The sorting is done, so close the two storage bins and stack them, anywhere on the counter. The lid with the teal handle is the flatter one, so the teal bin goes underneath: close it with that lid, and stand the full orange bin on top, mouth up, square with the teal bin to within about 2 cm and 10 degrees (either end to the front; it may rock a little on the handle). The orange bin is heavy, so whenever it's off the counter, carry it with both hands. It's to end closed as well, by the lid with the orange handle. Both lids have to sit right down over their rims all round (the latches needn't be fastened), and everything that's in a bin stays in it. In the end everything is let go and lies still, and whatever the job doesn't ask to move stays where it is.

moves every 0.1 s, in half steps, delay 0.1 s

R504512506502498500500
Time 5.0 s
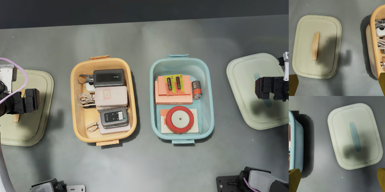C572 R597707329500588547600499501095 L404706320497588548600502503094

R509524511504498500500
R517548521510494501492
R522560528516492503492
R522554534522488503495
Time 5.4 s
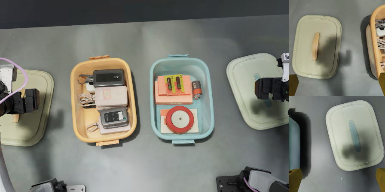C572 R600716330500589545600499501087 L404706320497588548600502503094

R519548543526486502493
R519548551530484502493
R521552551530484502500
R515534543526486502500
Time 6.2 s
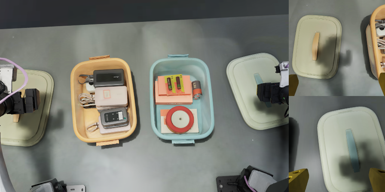C572 R608736338494582558600501508075 L404706320497588548600502503094

R517544547524484502492
R521544549526484502492
R523558550526484504500
R515546541522486503500
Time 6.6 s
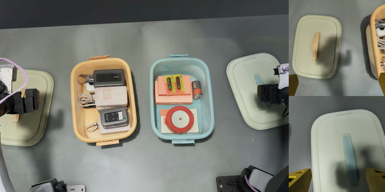C572 R612749344490577563599502513067 L404706320497588548600502503094

R513536539522486501494
R511524539524486500494
R514526535522488501500
R510528529518488501500
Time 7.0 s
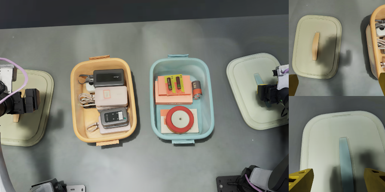C572 R615756348487573568599502517062 L404706320497588548600502503094

R507522522516490501500
R503514520514490501500
R501506514510492503500
R501506512508494503500
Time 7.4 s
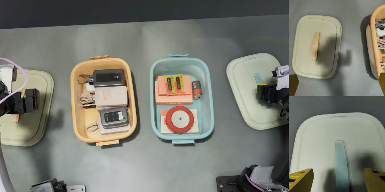C572 R616760351486569571598500519062 L404706320497588548600502503094

R499510508508494503500
R499514508508494505500
R500518506506494504500
R500516506506494504500
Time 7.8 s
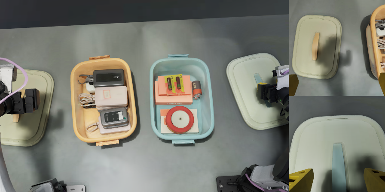C572 R617762352485568572598500520062 L404706320497588548600502503094

R498510504506494504500
R496506502504494504500
R496502500504494504500
R494504500502494504500
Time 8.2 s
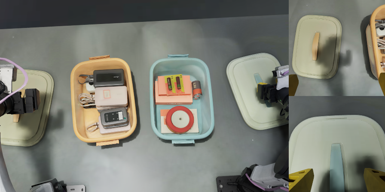C572 R617763353485567573598500521062 L404706320497588548600502503094

R494502500502496504500
R494504500
R494502500
R494502498
R494504498
R494504498
R494504498
R494504498
R494504498
R494504498
R496504498
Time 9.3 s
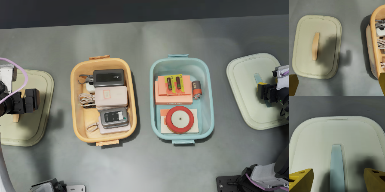C572 R617763353484566573598500522062 L404706320497588548600502503094

hold
hold
hold
hold
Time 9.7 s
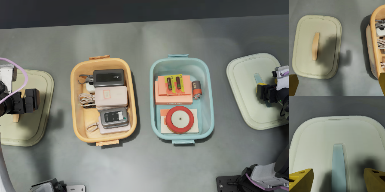C572 R617763353482566573597501522062 L404706320497588548600502503094

R500524500500500500494
R500546500500500500494
R500560500500500500492
R502554502502500498495
R505536508506500496500
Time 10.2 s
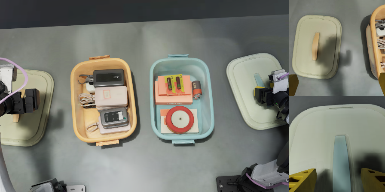C572 R616773351481568571597504523053 L404706320497588548600502503094

R507520513508500495500
R507514509504500496493
R504514502500500498493
R500520494
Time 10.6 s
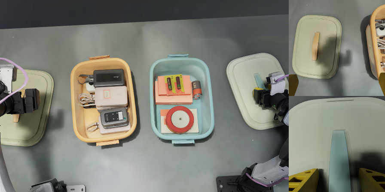C572 R617776353482566573597501523046 L404706320497588548600502503094

R497524490492502501500
R495530486490502503500
R495532484488504503500
R495534482486504505494
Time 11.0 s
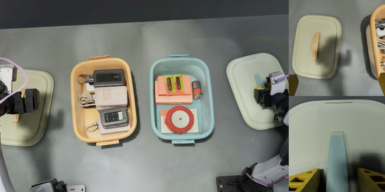C572 R617776353482564574597500524046 L404706320497588548600502503094

R493538478484504505494
R496538476482504505460
R496536476482506505460
R496536476482506505475
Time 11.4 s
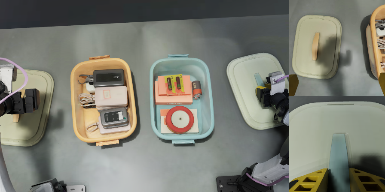C572 R617776354481563575597500525026 L404706320497588548600502503094

R496538474480506505475
R496538474480506505475
R496538474482506505490
R496538474482506505490
R496538474480506505490
R496538474480506505490
R496536474482506505490
R496536476482506505490
R496538474480506505490
R496538474480506505490
R496538474480506505490
R496538474480506505490
R496538474480506505490
R496536476482506503490
R495534478482506503490
R497504488492502501490
R500474500500500500490
R496436500
R492400497
R480362497502504500490
R474330506508506499490
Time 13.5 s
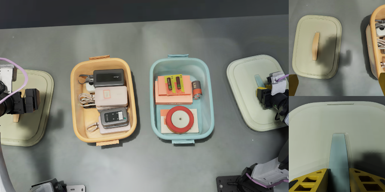C572 R616770350481568571597504523026 L404706320497588548600502503094

R481358515512506499490
R473356514512504499490
R467358508510506503490
R442346500510508501490
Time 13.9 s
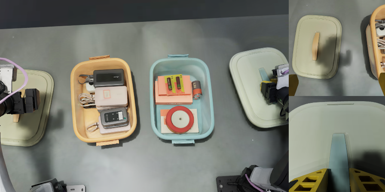C572 R612754350483569571598504520026 L404706320497588548600502503094

R453362507516506499490
R442364502518508499490
R438402498514512501490
R422416495514514499490
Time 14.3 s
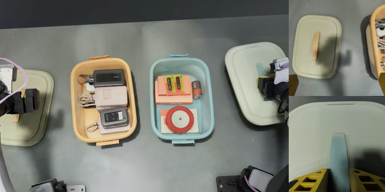C572 R603741349484569571598505518026 L404706320497588548600502503094

R414418494520512499490
R446430498520512499490
R452448497518516501490
R444458498518516501490
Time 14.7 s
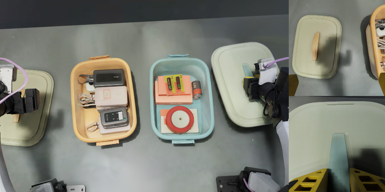C572 R590736346485569571599504516026 L404706320497588548600502503094

R424460495520514501490
R442448502524512504490
R447442507528516504490
R443440510530518504490
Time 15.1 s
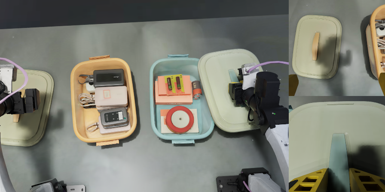C572 R578739343486571569599504516026 L404706320497588548600502503094

R427442507530516504490
R441438510530514508490
R447442511529518510490
R441444510527520510490
